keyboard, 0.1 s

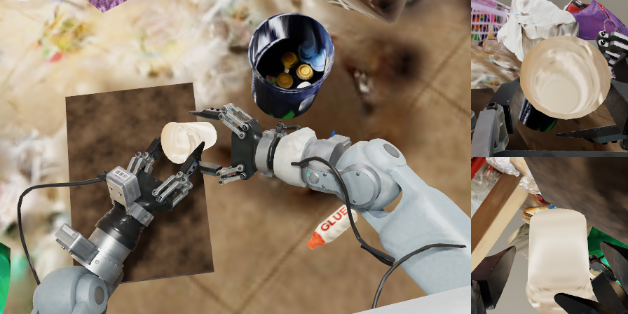R -70 952 325, -88 36 31, -4 58 -81, 80. L -78 937 316, 55 -2 83, 76 -40 -51, 64. Camera 1175, 0 96 29, 100 0 0

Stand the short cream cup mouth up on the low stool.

R> z8 L> x2
